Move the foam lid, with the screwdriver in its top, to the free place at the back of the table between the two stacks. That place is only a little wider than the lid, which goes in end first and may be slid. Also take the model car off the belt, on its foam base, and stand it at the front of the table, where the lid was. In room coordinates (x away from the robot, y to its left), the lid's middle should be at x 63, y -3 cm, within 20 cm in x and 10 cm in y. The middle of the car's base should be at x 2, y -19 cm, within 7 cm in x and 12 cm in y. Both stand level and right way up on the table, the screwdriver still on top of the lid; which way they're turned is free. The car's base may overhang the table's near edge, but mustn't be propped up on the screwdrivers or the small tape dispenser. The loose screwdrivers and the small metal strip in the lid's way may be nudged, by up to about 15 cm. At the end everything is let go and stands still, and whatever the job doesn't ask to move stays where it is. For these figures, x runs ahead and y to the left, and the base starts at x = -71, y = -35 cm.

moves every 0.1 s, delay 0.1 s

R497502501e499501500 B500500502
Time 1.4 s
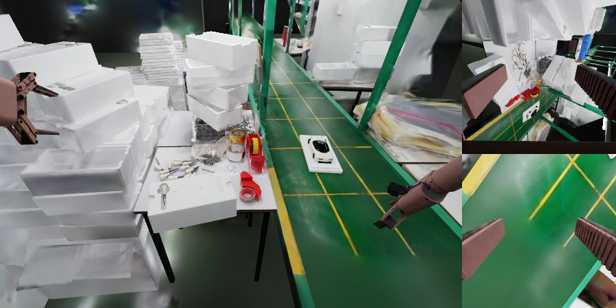C537 R605629347498595530576482562081e636600298 L395558368503562578497422562082e333508278 E500537

R493504505500502502500e496503500
R483509508500503505500e491506499
R472514511499504507500e486508499
R463519513498505508500e481509500
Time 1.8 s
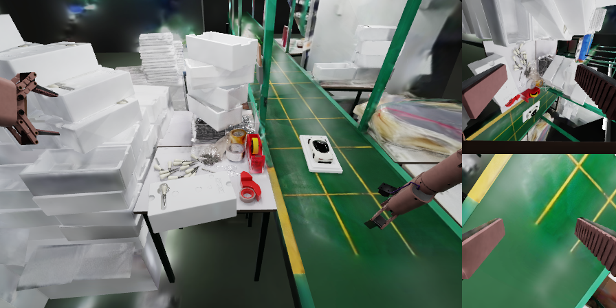C537 R598632349493596529578487561081e633602298 L395558368503562578497422562082e333508278 E500537

R455523513498505508500e477511499
R448527512498505508500e474512498
R440531511498505508500e471512497
R434533507498504508500e468511496
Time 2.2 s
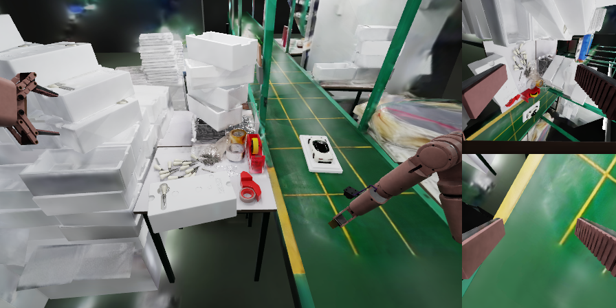C537 R576643355483595526584500555081e622606297 L395558368503562578497422562082e333508278 E500537

R429534502499503507500e466510496
R424534498500501505500e464508496
R420532493501499504500e462505496
R418528487503498504500e463504494
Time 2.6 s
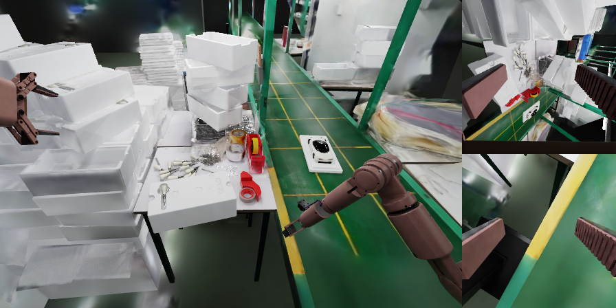C537 R543659355474593526585509552081e607610295 L395558368503562578497422562082e333508278 E500537

R418524481506496504500e465502493
R418519477508494504500e466500493
R420513473509492504500e466498493
R423507469510490505500e468497493
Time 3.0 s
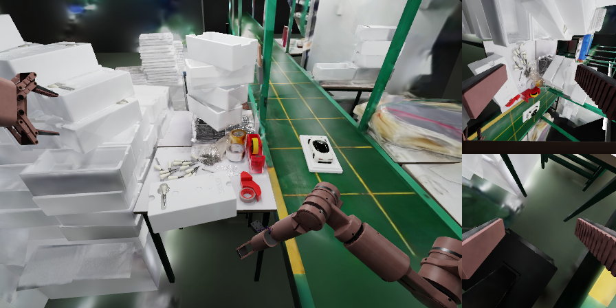C537 R506668346466588532581510558081e592611292 L395558368503562578497422562082e333508278 E500537

R427502466511489506500e472496493
R433498465512488506500e474495494
R440495465511488506500e476494494
R448493466510489506500e479494495
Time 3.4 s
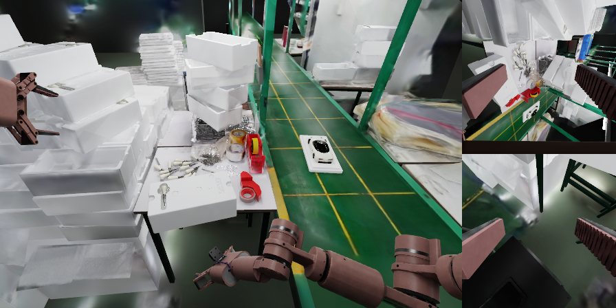C537 R474669330452578539569506573081e580609289 L395558368503562578497422562082e333508278 E500537

R456492469509489506500e483495496
R466492474507491505500e487496497
R478494482505494503500e491497497
R488496490503496502500e495498498
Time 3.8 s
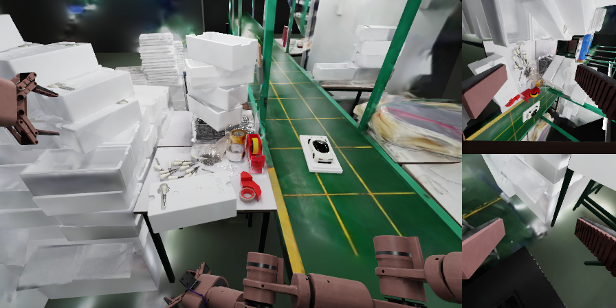C537 R456666317440569540557502582081e573607287 L395558368503562578497422562082e333508278 E500537

R497499498e499500500
R501500503
R501500503
R501500503
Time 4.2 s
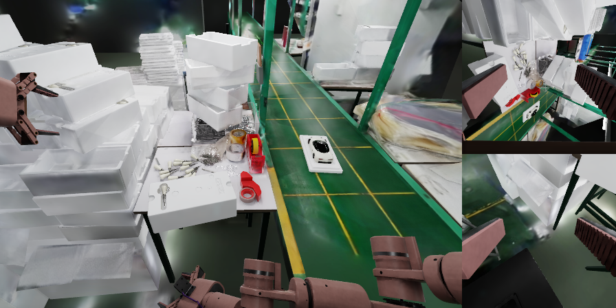C537 R454665315438567539554501584081e572606287 L395558368503562578497422562082e333507278 E500537

R501500503
R501500503
R502500503
R502500503
hold
R501500502
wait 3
L501504500499499499500e501499501
L504513500495497496500e505497505
L509525500489495492500e509494509
L514537499485491488500e514492515
L518545499482487484500e519492521
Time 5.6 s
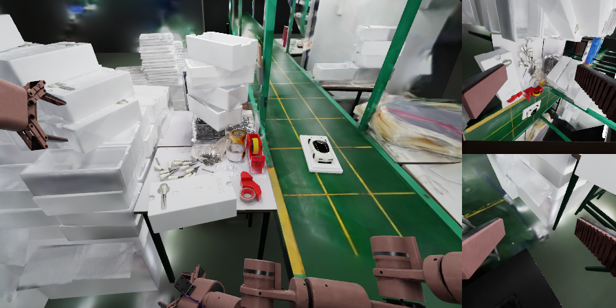C537 R454665315438567540554501584081e572606287 L399565367505570571485430570082e336506281 E500537

L523551499479484482500e523494526
L528555500478480481500e528497532
L532559502477477481500e531502537
L535561505477474480500e533510540
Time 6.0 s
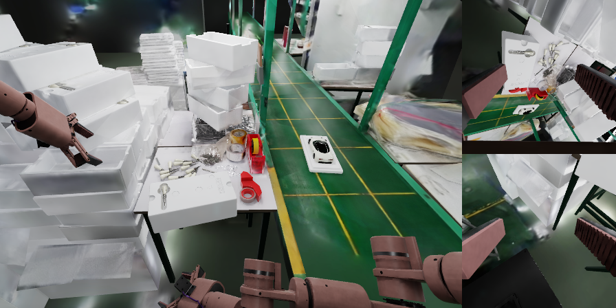C537 R454665315438567540554501584081e572606287 L410587368512587548448465577082e346504293 E500537

L537563508479471481500e534518541
L537566511481470482500e535525541
L537567512482470483500e534532538
L534567511483470486500e532538534
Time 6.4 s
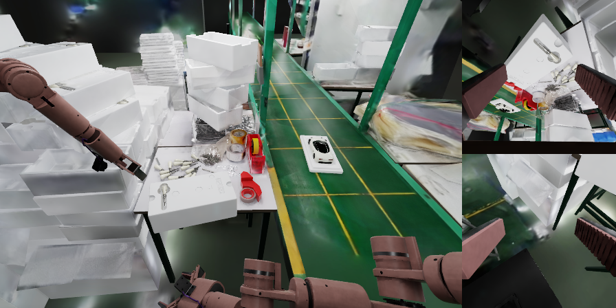C537 R454665315438567540554501584081e572606287 L428613373524593528413508549082e361512310 E500537

L531565510485472487500e529541529
L527560508488474488500e525541522
L521554506490477491500e521538516
L517545503491482493500e518534512
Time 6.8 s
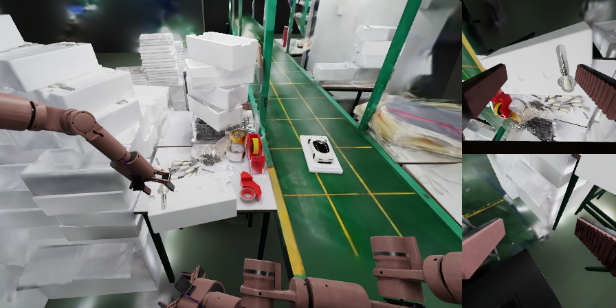C537 R454665315438567540554501584081e572606287 L441639379533592521406532505082e372528322 E500537

L511534502494486495500e513526507
L506520500497492498500e507515504
L502507499e503506501
hold
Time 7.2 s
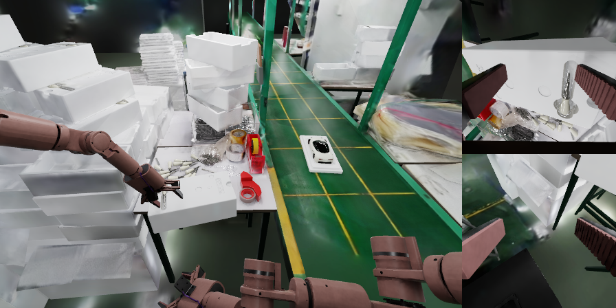C537 R454665315438567540554501584081e572606287 L445651380535591521409538486082e377537325 E500537

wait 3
B505501501
B510502501
B514503501
B518504501
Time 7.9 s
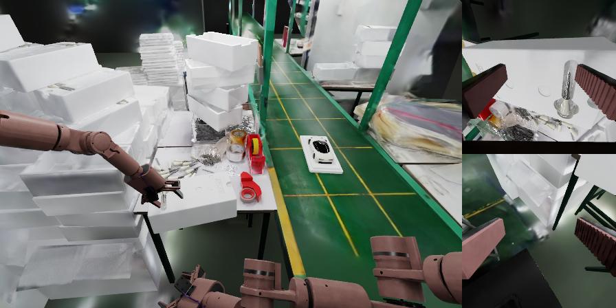C537 R454665315438567540554501584081e572606287 L445651380535591521409538486082e377537325 E500537

B519505501
B519506502
B519506502
B519506502
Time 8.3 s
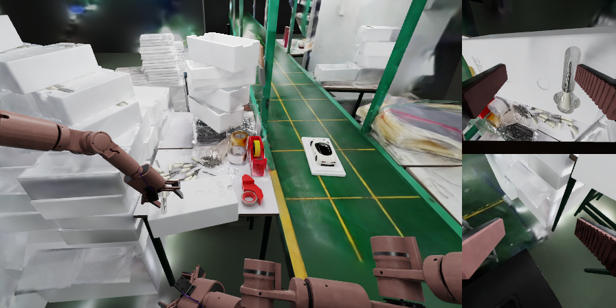C537 R453666319438567540554501584081e571607290 L445652384535591521409538486082e377539329 E500537

B519505502
B519505501
B518505501
B518505501
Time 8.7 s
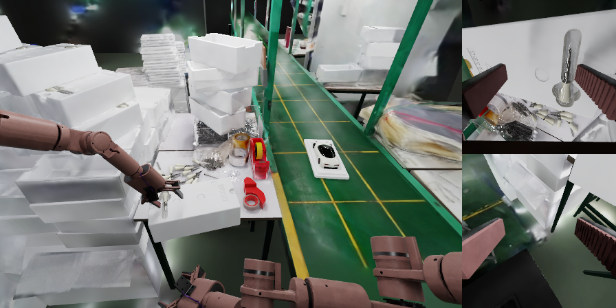C537 R455669316438567540554501584081e573610288 L446656381535591521409538486082e378542326 E500537

B518505502
B519505502
B519506502
B519506502
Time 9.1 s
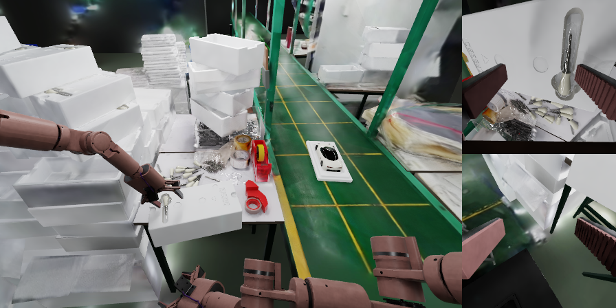C537 R455668317438567540554501584081e572610289 L446655382535591521409538486082e378541327 E500537

B519506501
B519505501
B519505502
B519505502
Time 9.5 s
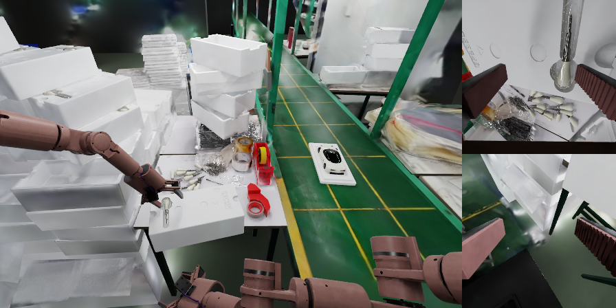C537 R454666314438567539554501584081e572607287 L445652379535591521409538485082e378538324 E500537

B519505502
B519506502
B518506501
B518506501
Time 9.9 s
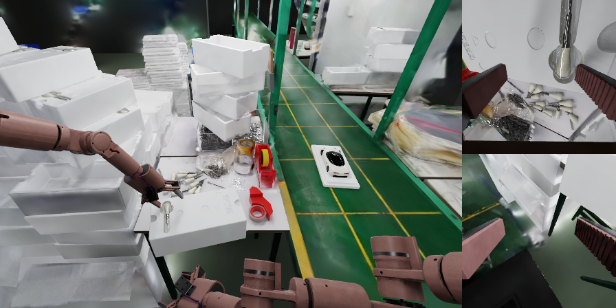C538 R458669315438567540554501584081e576610287 L449655380535591521409538486082e381541325 E500537

B518505502
B519505502
B519505502
B519505501
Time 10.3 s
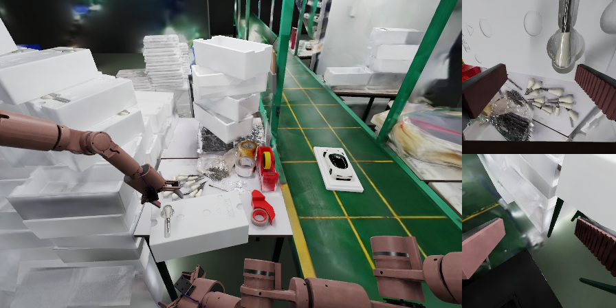C537 R458668317437567539554501584081e576609290 L449654382535591521409538485082e381541326 E500537

B519505501
B519505502
B519506502
B519506502
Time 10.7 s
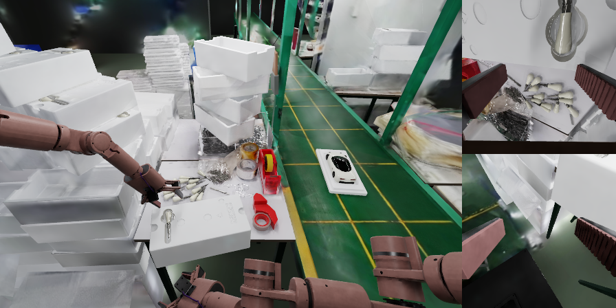C538 R461671315437567539554501584081e579613288 L451658380534591521409538485082e384544324 E500537

B519506502
B519505501
B519505501
B519505502
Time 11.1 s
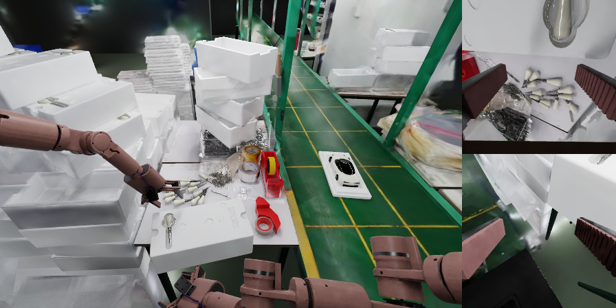C538 R453671314438567540555501584081e571612286 L444657379535591520409538486082e377543325 E500537

B518505502
B518505502
B518505501
B514504501
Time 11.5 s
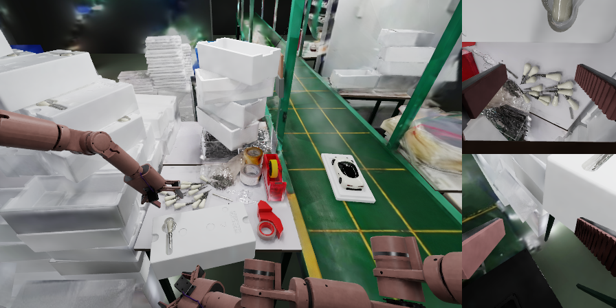C538 R454670314438567540555501584081e572611285 L446656379535591521409538486082e378542324 E500537

B509503501
B505502500
hold
hold
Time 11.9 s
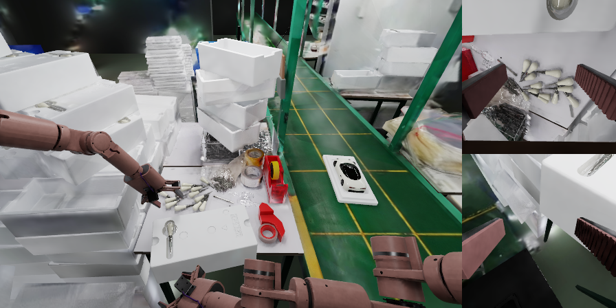C538 R456668315438567540554501584081e574609287 L447654380535591521409538486082e380540325 E500537

hold
hold
R498500503500500500460 L500506499500500500479
R497500507500500500460 L499512498500500500479
R497500508500500499460 L498514498500500500486
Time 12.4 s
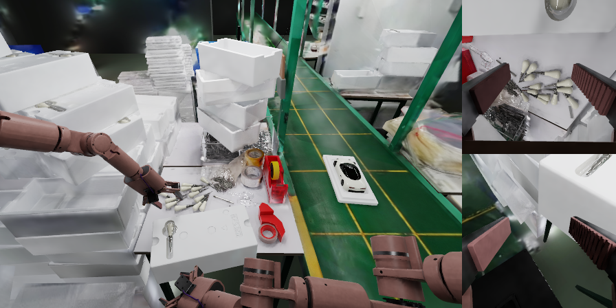C538 R456668316438567540555501584061e573609287 L447656379535592520409538486069e380541325 E500537

R497500507500500500460 L498514497
R497500507500500500464 L498514497
R497500508500500500478 L498514498
R496499508 L499514497
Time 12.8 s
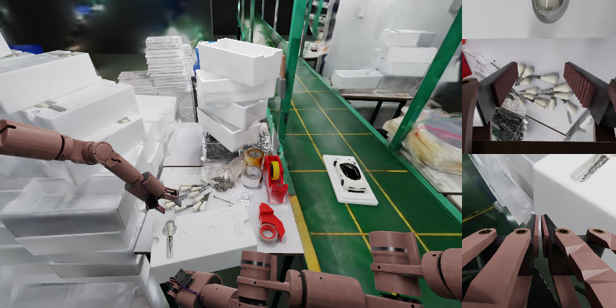C538 R455668319438568540555501584002e572607288 L446662379535592521408538486060e379545325 E500537

R497500508 L499514497
R498500505 L499509498
R498500506 L500507494
R498500509 L502507491
